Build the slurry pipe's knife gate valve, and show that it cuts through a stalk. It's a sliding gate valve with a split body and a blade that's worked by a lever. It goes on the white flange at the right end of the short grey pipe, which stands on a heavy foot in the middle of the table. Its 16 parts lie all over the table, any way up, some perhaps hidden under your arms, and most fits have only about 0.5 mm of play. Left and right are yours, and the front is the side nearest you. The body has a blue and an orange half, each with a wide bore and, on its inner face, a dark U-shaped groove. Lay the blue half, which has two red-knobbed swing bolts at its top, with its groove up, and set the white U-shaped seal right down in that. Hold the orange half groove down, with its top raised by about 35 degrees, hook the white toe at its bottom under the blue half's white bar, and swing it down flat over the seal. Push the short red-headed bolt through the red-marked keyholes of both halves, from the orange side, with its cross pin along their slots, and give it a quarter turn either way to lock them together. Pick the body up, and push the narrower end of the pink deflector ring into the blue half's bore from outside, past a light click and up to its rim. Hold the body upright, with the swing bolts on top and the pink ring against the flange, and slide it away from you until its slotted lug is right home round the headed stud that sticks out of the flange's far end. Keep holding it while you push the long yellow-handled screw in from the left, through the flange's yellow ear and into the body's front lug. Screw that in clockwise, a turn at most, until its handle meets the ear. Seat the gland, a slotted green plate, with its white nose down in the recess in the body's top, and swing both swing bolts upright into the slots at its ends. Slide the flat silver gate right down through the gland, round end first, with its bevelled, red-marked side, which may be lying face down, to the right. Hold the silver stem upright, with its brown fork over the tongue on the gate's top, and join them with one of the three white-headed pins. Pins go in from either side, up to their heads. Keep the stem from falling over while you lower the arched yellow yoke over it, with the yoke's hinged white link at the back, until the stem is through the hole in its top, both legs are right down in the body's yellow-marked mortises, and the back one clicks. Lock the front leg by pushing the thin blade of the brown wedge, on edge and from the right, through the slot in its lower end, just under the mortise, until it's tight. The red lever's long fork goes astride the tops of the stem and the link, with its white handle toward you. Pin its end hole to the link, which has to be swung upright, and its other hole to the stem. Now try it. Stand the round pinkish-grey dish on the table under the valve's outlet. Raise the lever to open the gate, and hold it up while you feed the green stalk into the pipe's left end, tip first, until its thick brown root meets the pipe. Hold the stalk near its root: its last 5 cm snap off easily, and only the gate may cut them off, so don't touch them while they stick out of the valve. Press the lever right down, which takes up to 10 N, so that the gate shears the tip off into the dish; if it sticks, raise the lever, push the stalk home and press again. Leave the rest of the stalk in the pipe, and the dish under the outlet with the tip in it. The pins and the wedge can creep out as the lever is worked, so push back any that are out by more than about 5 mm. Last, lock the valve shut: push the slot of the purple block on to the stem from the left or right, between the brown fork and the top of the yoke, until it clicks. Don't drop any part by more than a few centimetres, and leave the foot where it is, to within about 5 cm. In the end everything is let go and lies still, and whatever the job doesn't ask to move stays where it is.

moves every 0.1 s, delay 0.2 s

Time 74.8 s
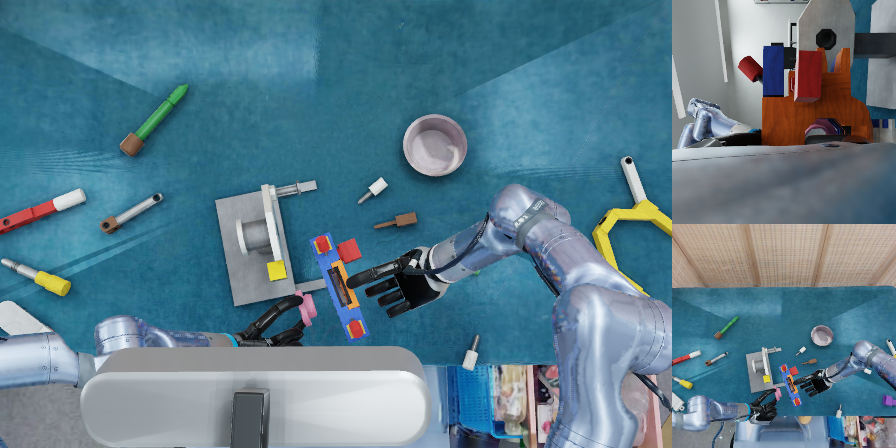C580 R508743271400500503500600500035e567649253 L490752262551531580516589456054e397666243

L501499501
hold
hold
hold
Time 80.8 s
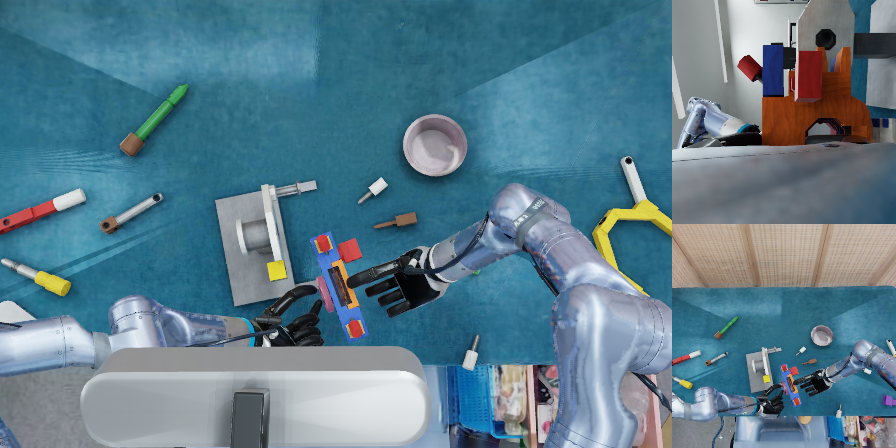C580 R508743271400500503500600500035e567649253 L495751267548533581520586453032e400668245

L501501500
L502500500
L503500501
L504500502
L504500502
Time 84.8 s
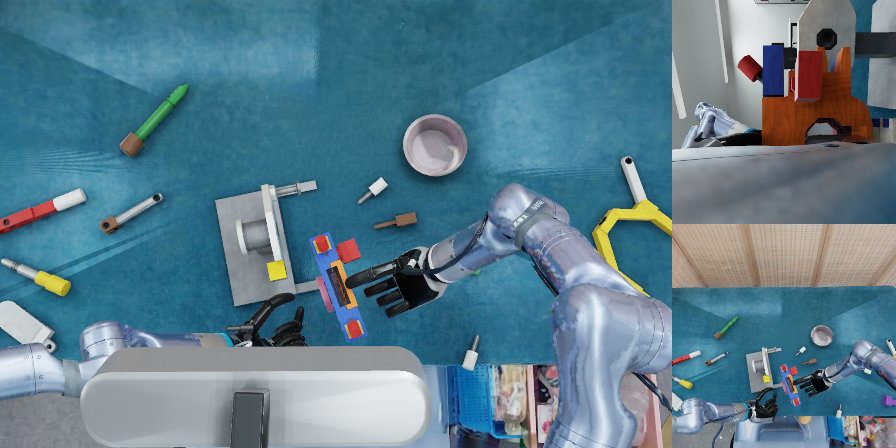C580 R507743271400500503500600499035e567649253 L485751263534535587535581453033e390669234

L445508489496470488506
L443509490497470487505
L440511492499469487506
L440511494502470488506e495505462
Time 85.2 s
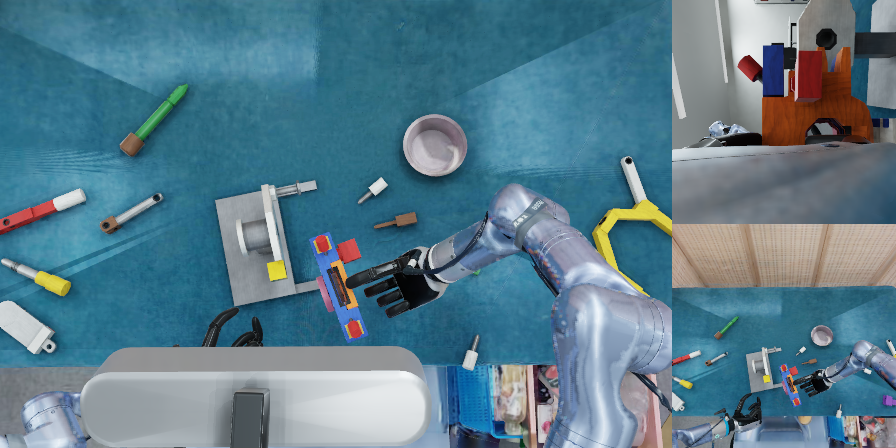C580 R507743271400500503500600499035e567649253 L465752259504538593565569469035e378672210

L441511494502470487507
L443510495503471486506
L444510498502471486507
L445510500501472485506
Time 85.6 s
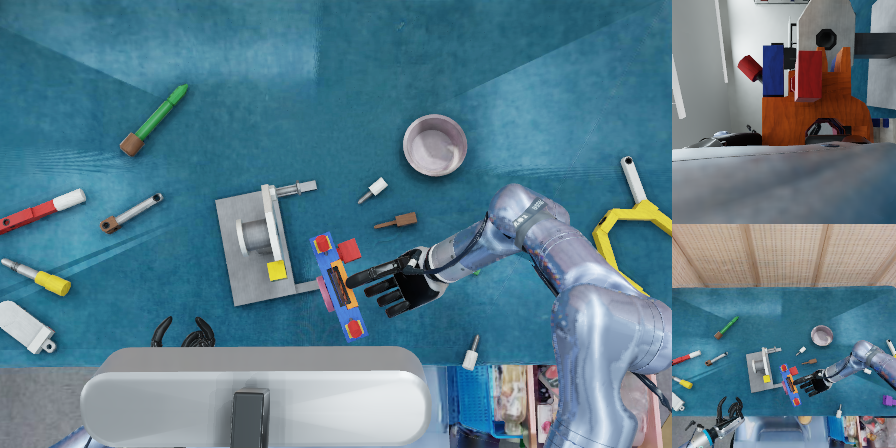C580 R507743271400500503500600500035e567649253 L441756257472538588584554503039e376674197

L447509503499472484506
L449510504497472484505e506511476
L453511508495473483500e506508480
L456512510494473483500
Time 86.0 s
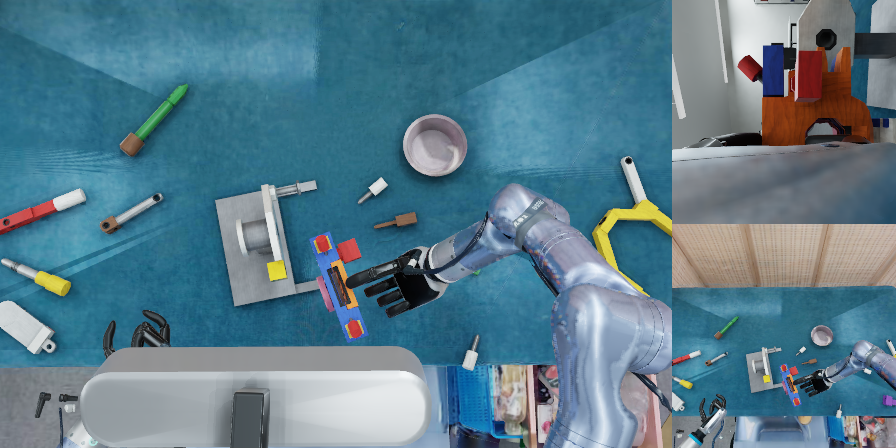C580 R507743271400500503500600500035e567649253 L420760258449548572586534538043e378681187

L460514512494473483500
L463518512494474482500
L467522513496474482500
L468524515497473482500
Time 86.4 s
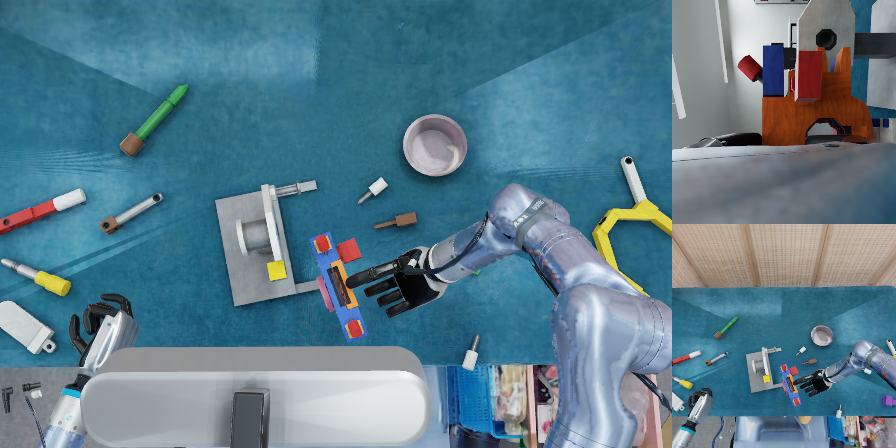C580 R507743271400500503500600500035e567649253 L403765263442567546573517567044e380685182

L475522514499477484500
L478519512501480487500
L486515507501487491500e510517497
L491510504500492494500e507511496
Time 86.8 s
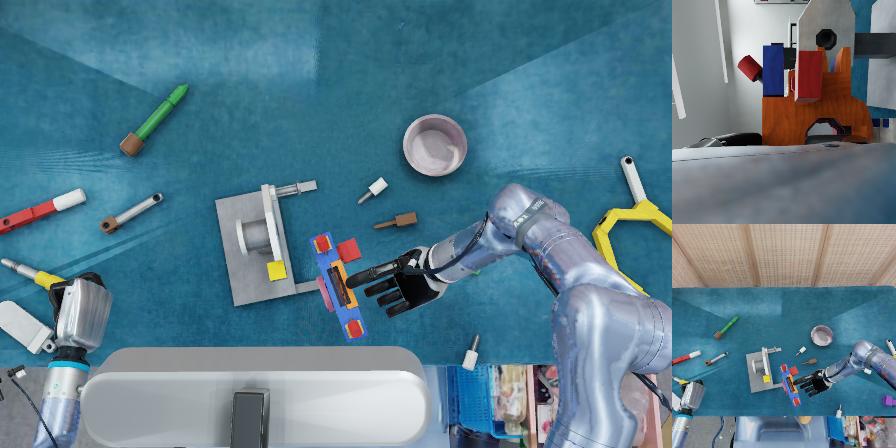C580 R507743271400500503500600500035e567649253 L391773269447581525548504588044e384692183

L495506500499496497500
L497503498
L499502497
L499502497
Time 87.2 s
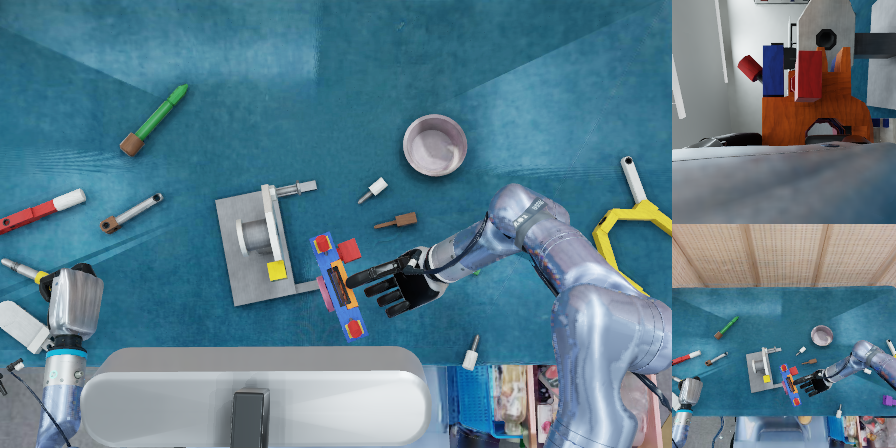C580 R507743271400500503500600500035e567649253 L388776271451585521539499592044e386696182

L498502498
L498502498
L498502498
L499501498
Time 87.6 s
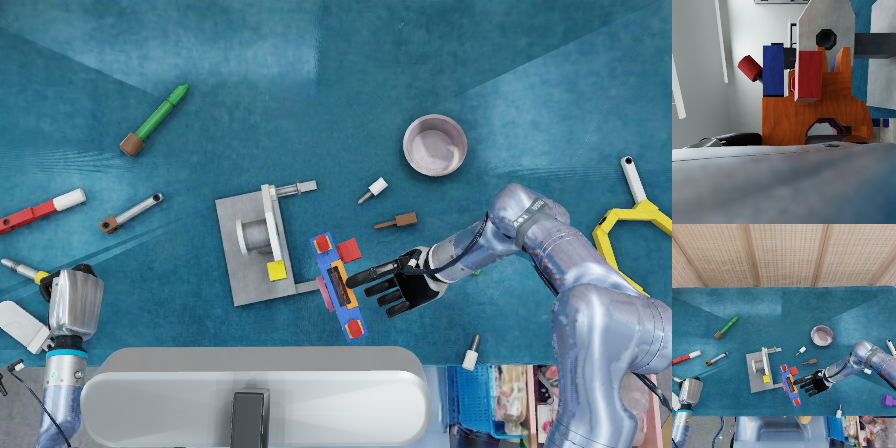C580 R507743271400500503500600500035e567649253 L389776271452585521539500592044e386696182

hold
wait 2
L497505501
L494510502500501501500
L495511504
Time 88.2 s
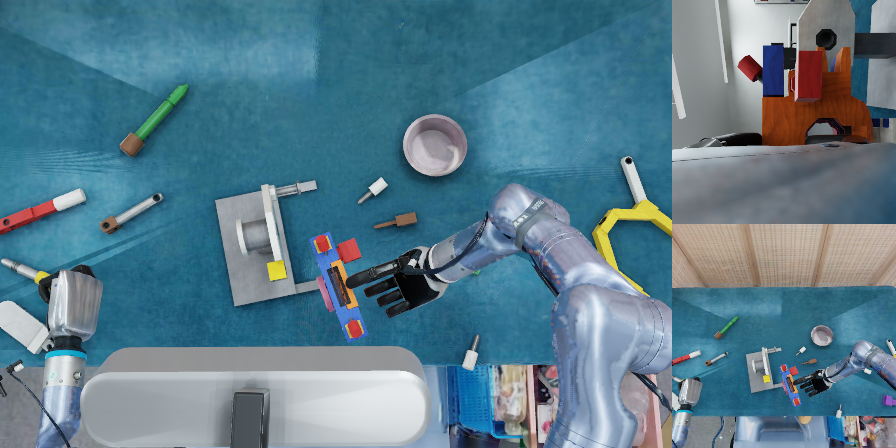C580 R507743271400500503500600500035e567649253 L388777270452585520538500592044e386696182

L498509504
L498507504
L500504503
L500503503
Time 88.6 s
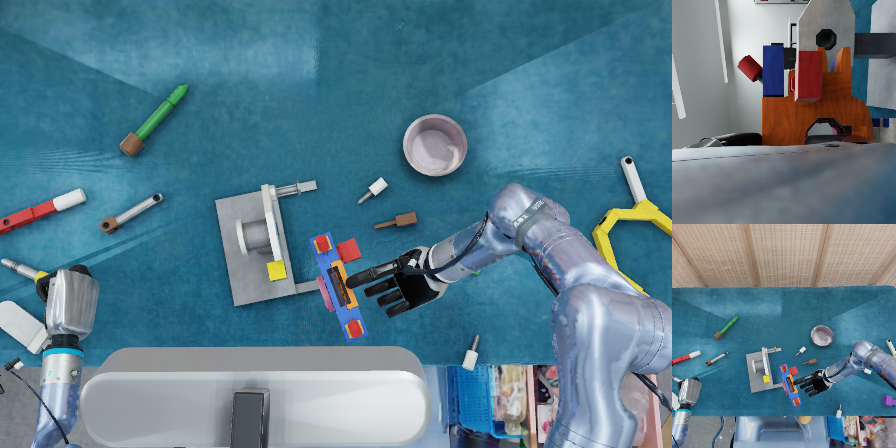C580 R507743271400500503500600500035e567649253 L385781271451585520539501592044e387698184

L499505502
L498506502
L499506503
L501503503501501500460
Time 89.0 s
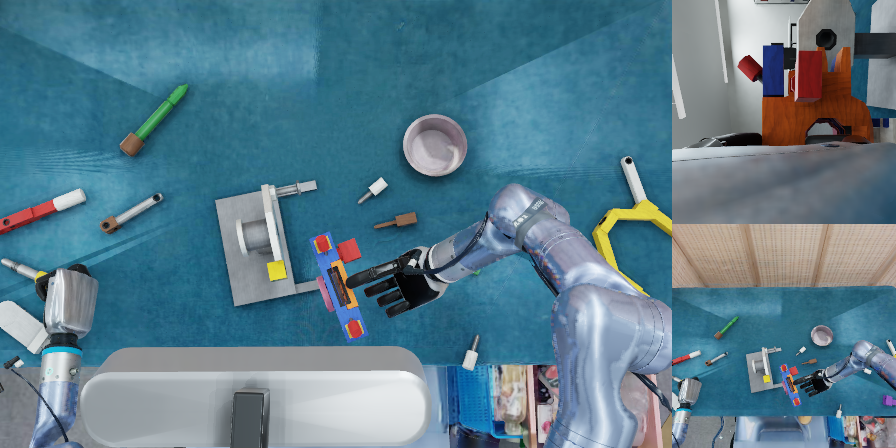C580 R507743271400500503500600500035e567649253 L384783271451585520539501592044e387699186

L502500502501501500460
L502499501501501500476
L502500501501500500480
L501500501500500500480
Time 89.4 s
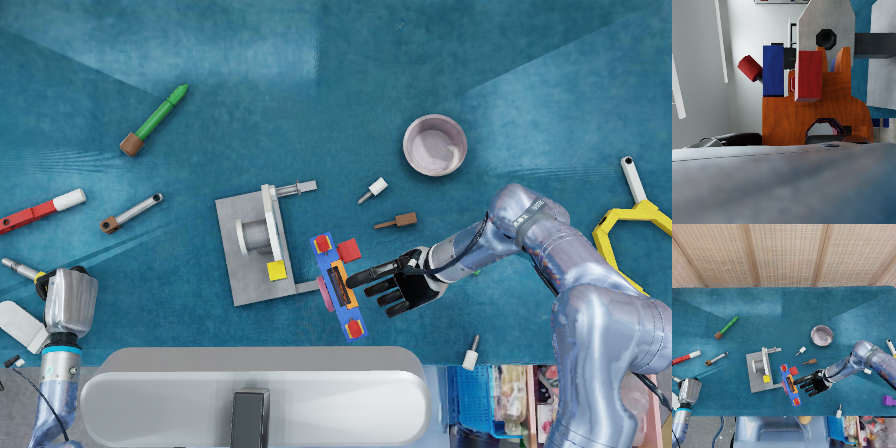C580 R507743271400500503500600500035e567649253 L383784272451585521540500592025e388700187

L502499501500500500480
L500499501
hold
hold
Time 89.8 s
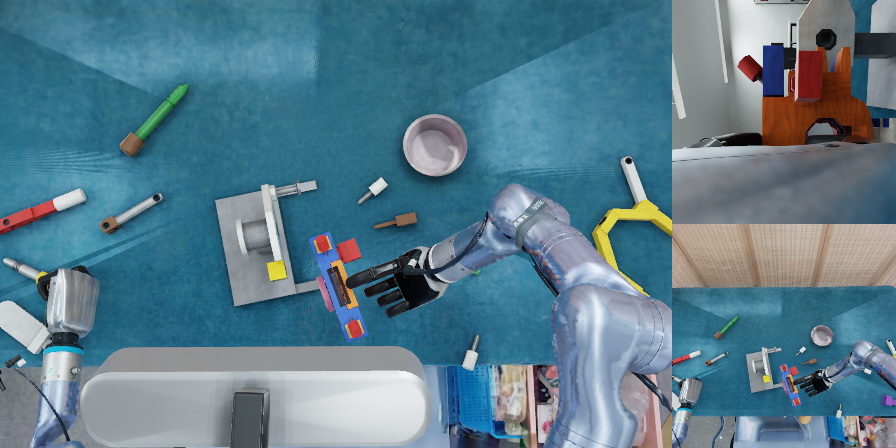C580 R507743271400500503500600500035e567649254 L384784272451585521540500592025e388700187

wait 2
R496501505500502500490 L500495500
R492503510500503500490 L500489500
R481507521500506500490 L499487499
R473510530500509500490 L498487499
R472509529501508501490 L499493499
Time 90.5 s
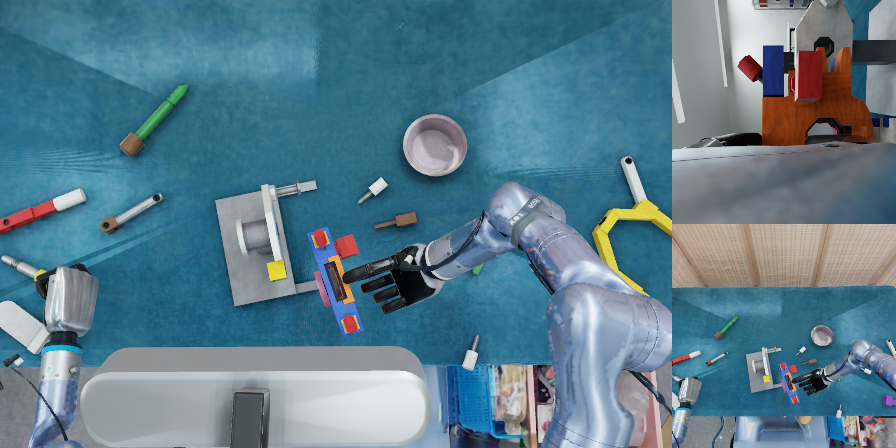C580 R505744274400501507500600499035e566651254 L384781273451584522540500592025e387699186

R475507524501506501490 L498498498
R483504516501504500490 L499501498
R488502510
R494501505
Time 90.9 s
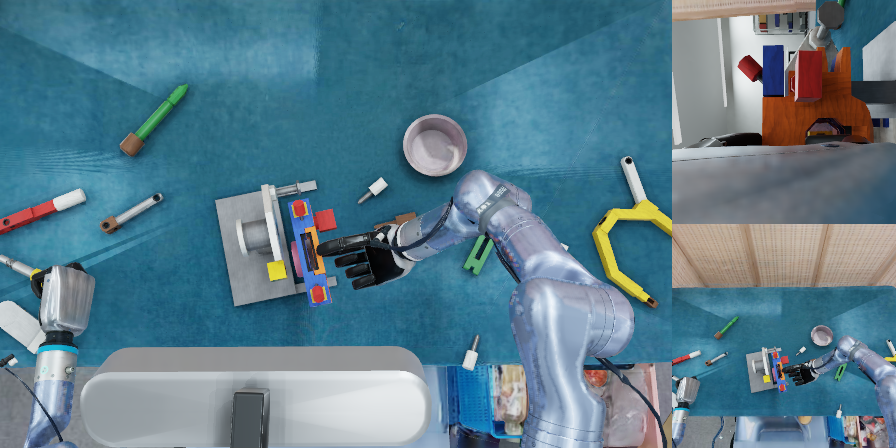C580 R496747284402500517500600499035e559656256 L384778273451584521540500592025e386697185

R497500502
hold
hold
hold
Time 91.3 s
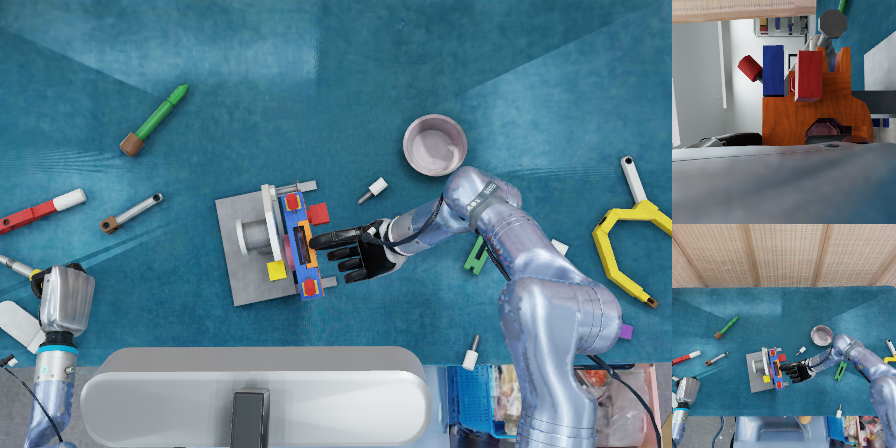C580 R494748286402501518501600500035e557657257 L384779272451584521540500592025e386696185

hold
R498500502500501501490
R496500504500501502490
R496500505
R496500505500500502490
R496500505
R496500505499500502490
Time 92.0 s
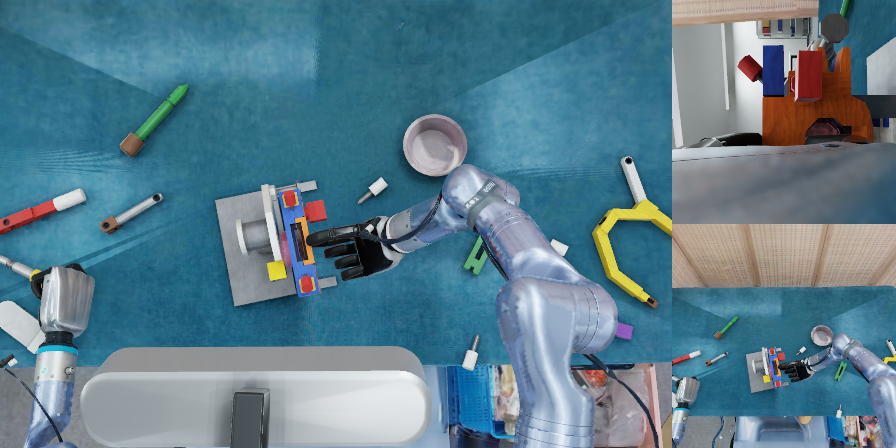C580 R492748287402499519499600500035e557659257 L384779272451584521540500592025e386696185

R497500503
R499500502
hold
hold
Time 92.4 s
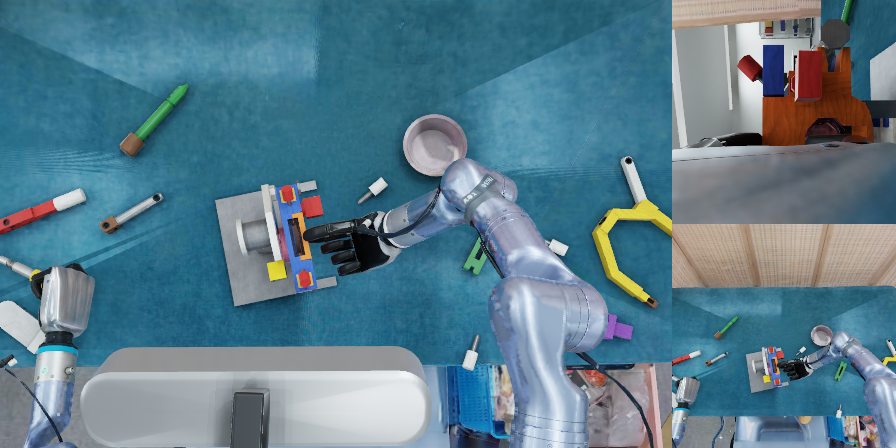C580 R491748289402497519497600499035e556662257 L384779272451584521540500592025e386696185

hold
hold
R499499500501500499490
R498498500501500498490
R498498503
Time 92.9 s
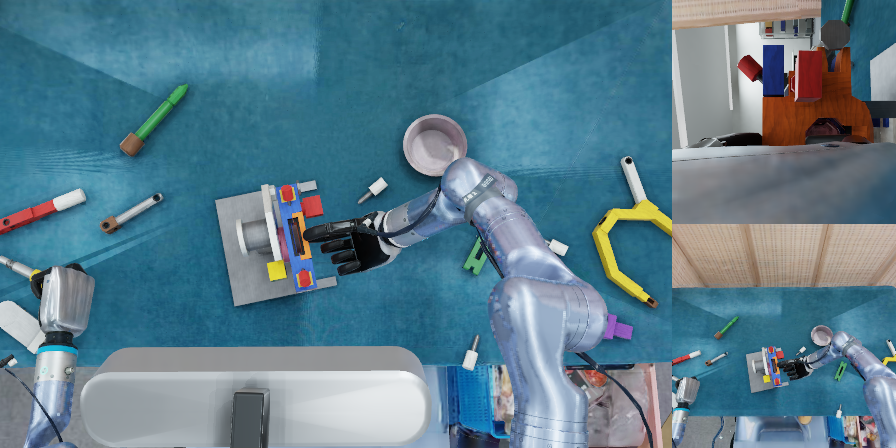C580 R491748289402497519497600499035e556662257 L384779272451584521540500592025e386696185

R498499505
R498500506
R498500506
R498500506
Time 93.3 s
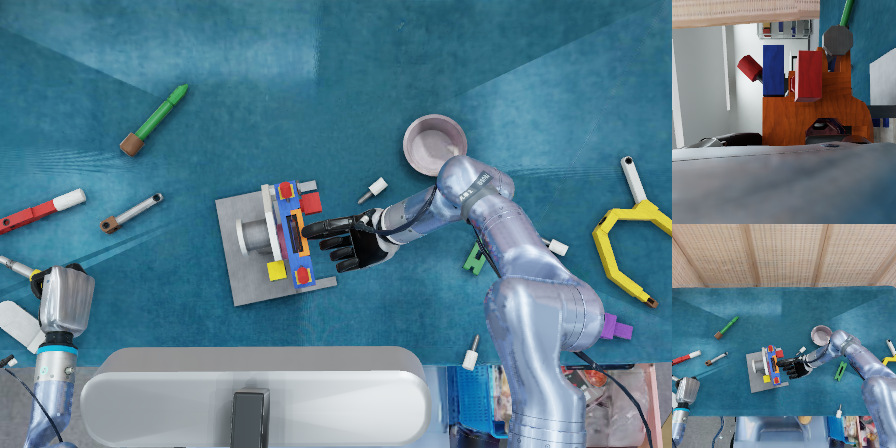C580 R491748290402499519499600500035e555661257 L384779272451584521540500592025e386696185

R498500506
R499500506
R499500506
R499500506
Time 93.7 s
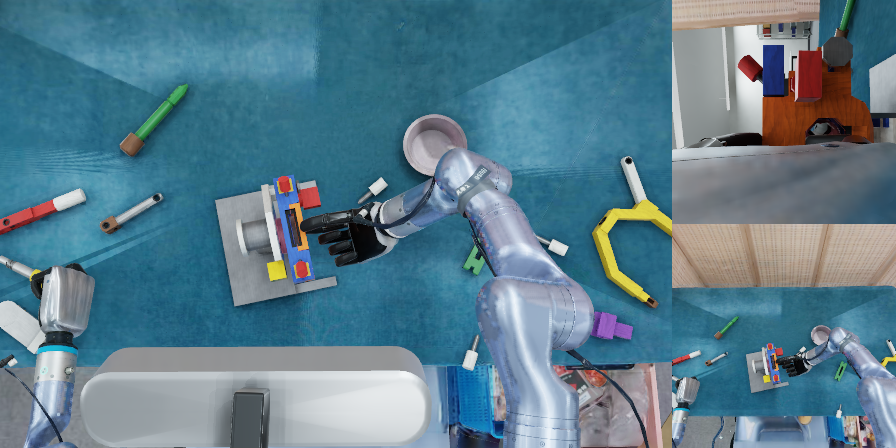C580 R490748292402499519499600500035e553664258 L384779272451584521540500592025e386696185

R499500505
R499499505
R499499505
R499499504
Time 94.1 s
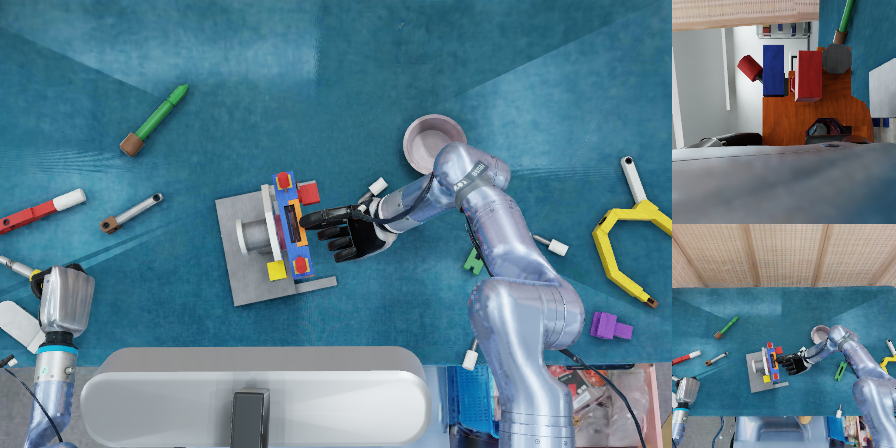C580 R490748294402499518499600499035e552666258 L384779272451584521540500592025e386696185

R499499503
hold
hold
hold
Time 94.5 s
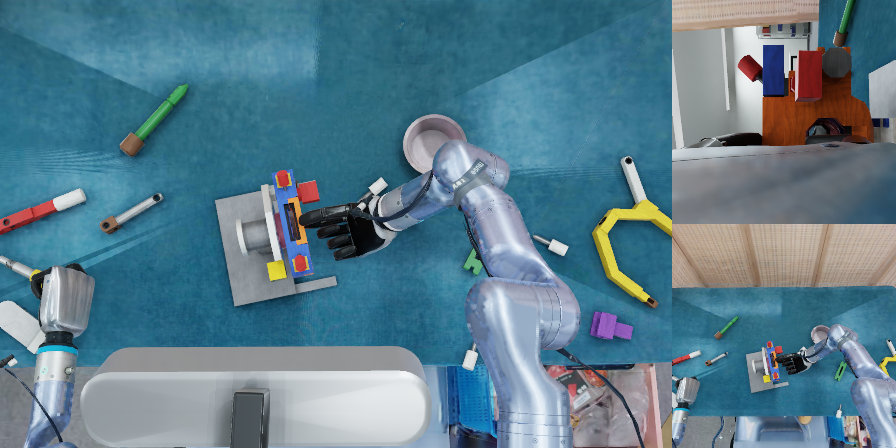C580 R490748294402499518499600499035e552667258 L384779272451584521540500592025e385696185

hold
L503496495499504501490
L506493491497509503490
L513486483495519508490
L520480477494526511490
L525478478497529513490
L528478483499530513490
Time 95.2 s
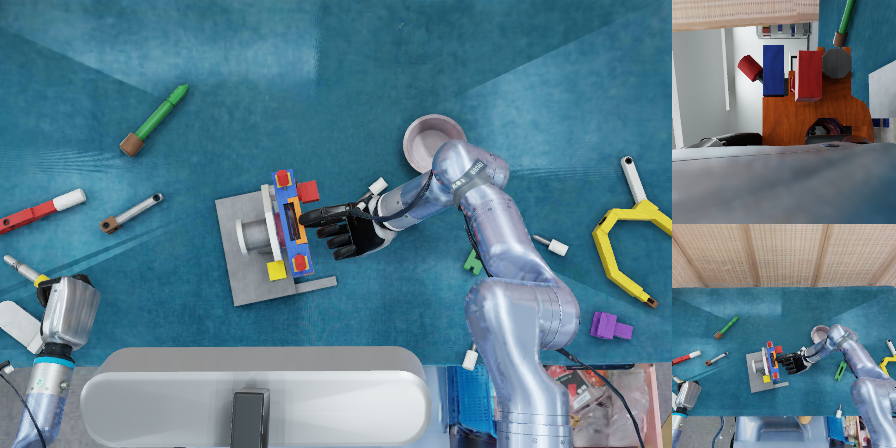C580 R490748295402499518499600500035e552667258 L388775267449582526556508583025e382688185

L535479491502530514490
L537480497505530514490e495482508
L540485500506530513490
L538488502506530514490
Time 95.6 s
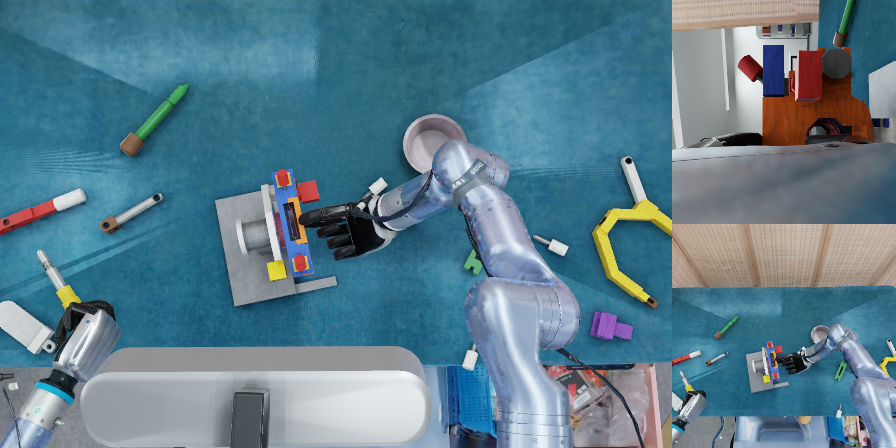C580 R490748295402499518499600500035e552667258 L400766261449572547582522554025e377676187

L535493502505529514490
L532496501505529514490
L527499499504530513490
L523501497503530513490
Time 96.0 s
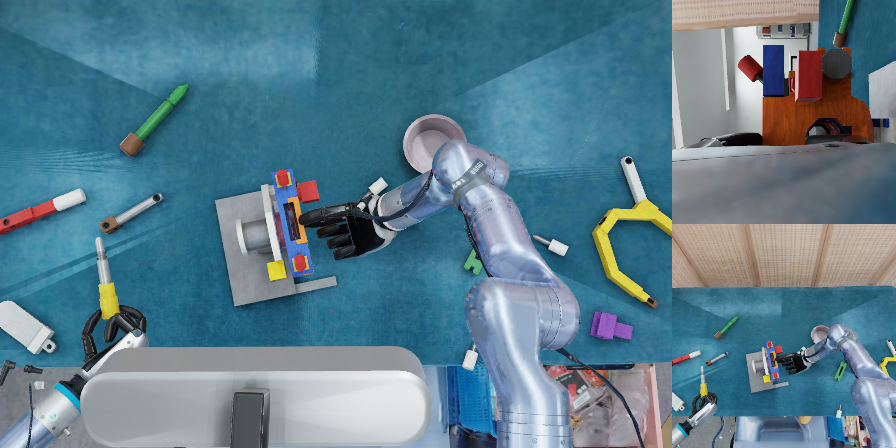C580 R490748295402499519499600500035e552667258 L415762262461558571591537519025e376671195

L519502496502531513490
L517503494501531512490
L514502494501532511490
L514502494501532510490
